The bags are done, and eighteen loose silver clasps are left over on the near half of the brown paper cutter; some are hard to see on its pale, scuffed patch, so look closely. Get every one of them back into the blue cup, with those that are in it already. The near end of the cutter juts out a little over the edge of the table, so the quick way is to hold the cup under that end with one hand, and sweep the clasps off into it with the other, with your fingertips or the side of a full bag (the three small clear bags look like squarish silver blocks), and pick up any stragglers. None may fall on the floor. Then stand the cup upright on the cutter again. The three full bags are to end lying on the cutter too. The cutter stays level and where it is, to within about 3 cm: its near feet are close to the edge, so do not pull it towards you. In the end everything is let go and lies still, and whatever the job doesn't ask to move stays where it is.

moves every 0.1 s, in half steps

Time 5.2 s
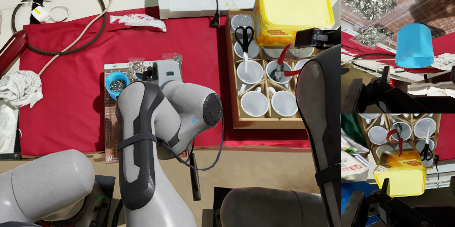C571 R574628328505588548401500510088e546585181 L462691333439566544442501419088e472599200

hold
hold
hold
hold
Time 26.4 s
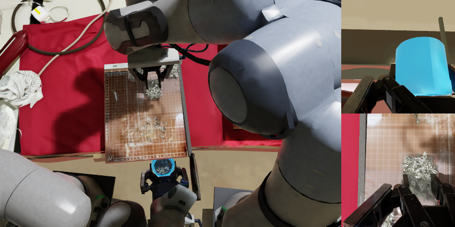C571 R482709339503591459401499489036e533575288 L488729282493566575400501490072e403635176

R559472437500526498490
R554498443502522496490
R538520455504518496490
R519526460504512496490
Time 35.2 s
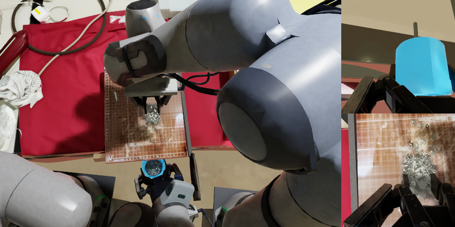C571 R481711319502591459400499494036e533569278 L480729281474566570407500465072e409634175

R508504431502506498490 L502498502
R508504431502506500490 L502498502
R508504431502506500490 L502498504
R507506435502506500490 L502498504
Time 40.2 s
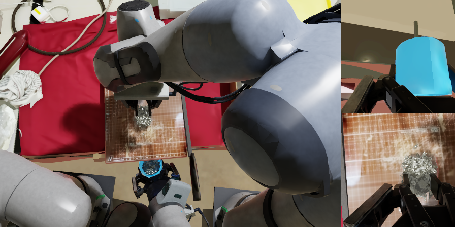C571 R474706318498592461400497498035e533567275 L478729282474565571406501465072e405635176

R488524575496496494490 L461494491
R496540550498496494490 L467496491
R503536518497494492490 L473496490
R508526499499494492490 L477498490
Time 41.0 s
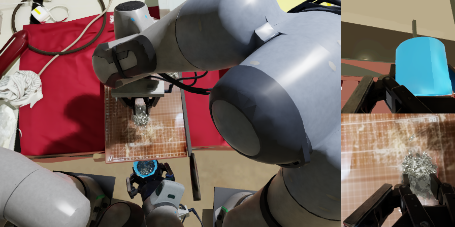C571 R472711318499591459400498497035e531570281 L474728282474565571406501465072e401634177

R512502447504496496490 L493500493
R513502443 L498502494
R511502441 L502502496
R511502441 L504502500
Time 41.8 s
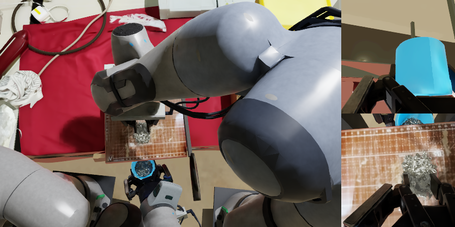C571 R473712304501592460400499496035e532566272 L472729281474566570407501464072e399632178

R506502475 L506498503
R504502478 L508498503
R502502476 L508498503
R502502474 L508498505
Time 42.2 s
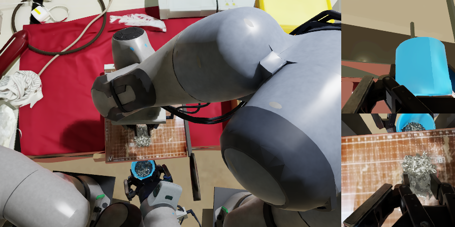C571 R474712302501592460400499496035e532565271 L472729280474567570407501464072e399632178

R502502474 L508498505
R502502478 L506500505
R503502484 L506500503
R501502488 L504502502
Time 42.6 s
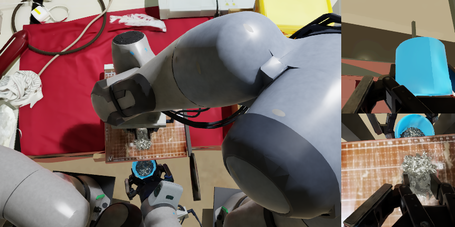C571 R474712299501592460400499496035e532565269 L473728281474566571406501465072e399634178

R501502492
R501502492
R501502494 L496502500
R501502494 L496502500
R501502494 L496502500
R501502494 L496502500
R501502494 L496502500
R501502494
R501502494
R501502494
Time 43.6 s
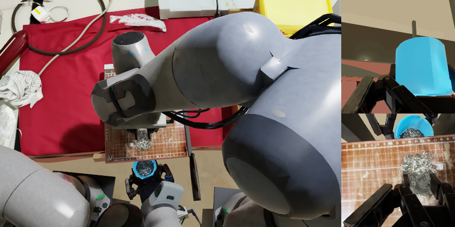C571 R474712299501592460400499496035e532565269 L473728281474566571406501465072e398635178

R501502494
R501500486
R502500478
R502500470
R501500464
R501500464
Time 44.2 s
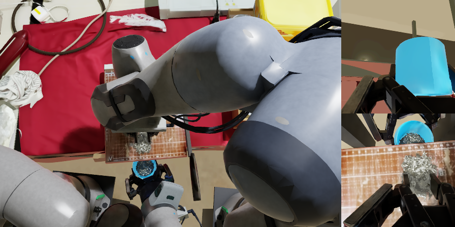C571 R474712296501591460400499496035e532564267 L473728281474566571406501465072e398635178

R503500464
R503500466
R503500466
R501500466
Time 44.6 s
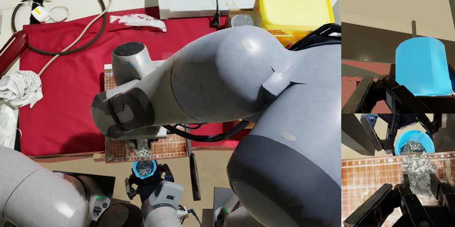C571 R474712292501591460400500496035e532563265 L473728281474566571406501465072e399635178

R501500466
R501500466
R501500466
R502480478
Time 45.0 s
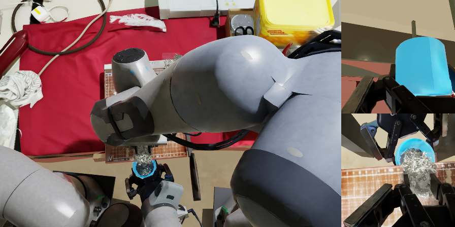C571 R475712288501591460400500496035e533562262 L473728281474566571406501465072e399635178

R501460488
R506442524
R509428555
R511424583500496500490
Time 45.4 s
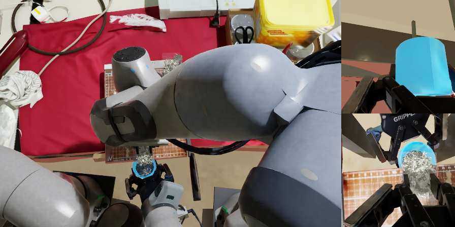C571 R476707289501592460400500497035e534561259 L473729281474566571406501465072e399635178

R513428603500494500490
R514442599500490500490
R516450599498490500490
R516456595498488500490
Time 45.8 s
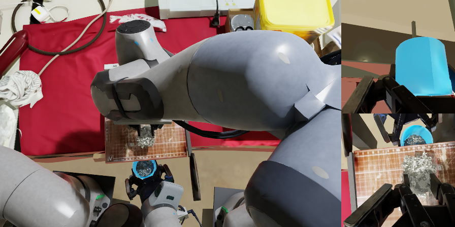C571 R478700301500592461400499498035e536561258 L473729281474566571406501465072e399635178

R516460591498488498490
R510470571498488498490
R507476564496488498490
R507480558496488498490
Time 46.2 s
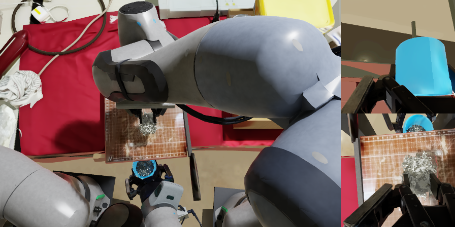C571 R479696308500592461400499497035e537561260 L473729281474566570406501465072e399635178

R509480557496488498490
R511480557496490496490
R511482555496490496490
R510484551498490496490
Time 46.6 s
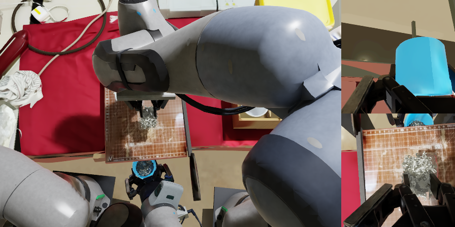C571 R479695312501592461400499496035e537562262 L473729281474566571406501465072e399635178

R510484549498490498490
R512484547498490498490
R514484545498490498490
R513486541498490496490
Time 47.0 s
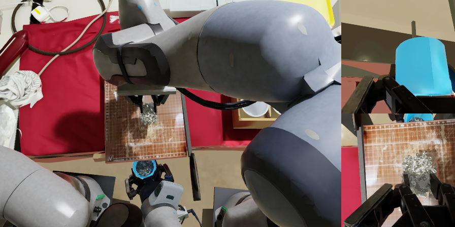C571 R479694315500592461400499496035e537562263 L473729281474566571406501465072e399634178

R511488535496490496490
R511490531496490496490
R510490529498490496490
R511492531498490496490
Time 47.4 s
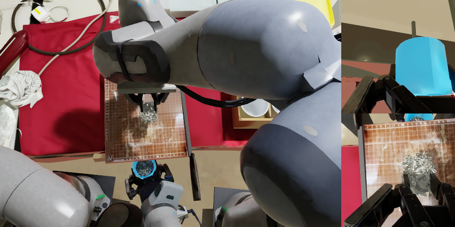C571 R480694316501592461400499495035e537562264 L473729281474566570406501465072e399634178

R510490529498492496490
R506492528498494498490
R502494522
R499496512
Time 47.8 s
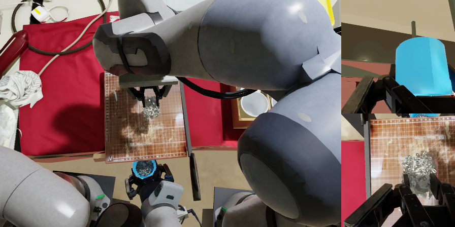C571 R481693319503591460400500492035e537563266 L473729281474566570406501465072e399634178

R498498504
hold
R500498496
R500498496
R500498496
R500498496
R500498496
R500498496
R500498496
R502498496
R502498496
R502498498
R502498498
R502498498
R502498498
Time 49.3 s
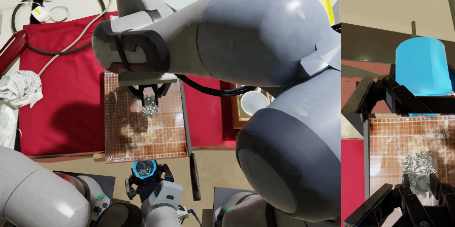C571 R481692320503591459400500491035e536563267 L473729281474566570406501465072e399634178

R502500496
R502500498
hold
hold
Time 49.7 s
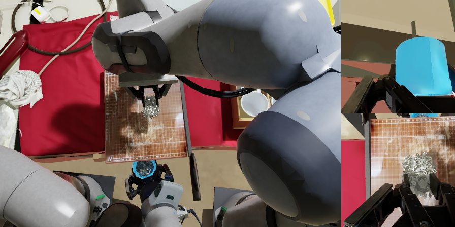C571 R481692319504591460400500491035e537563267 L473729281474566570406501465072e399634178

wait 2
R500518524
R502534548
R504550572
R501562586
R495566591
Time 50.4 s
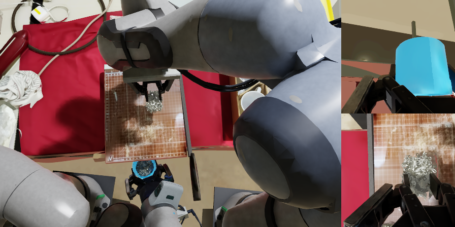C571 R483696326504592462400501492034e536565271 L473729281474566571406501465072e399634178

R490556571
R489556559
R488552549
R491548543
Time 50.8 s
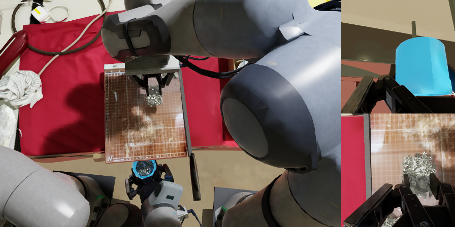C571 R483702332504592460400501492034e535569280 L473729281474566571406501465072e399634178

R493544539
R495538535
R494536529
R494534525
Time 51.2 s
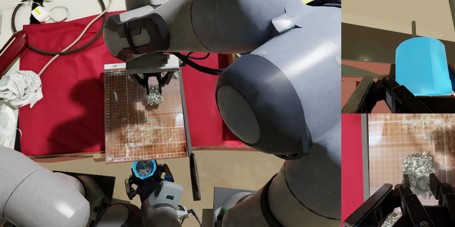C571 R483705334504592460400501492034e534571283 L473729281474566571406501465072e399634178

R494536523
R496536520
R496538520
R496534520
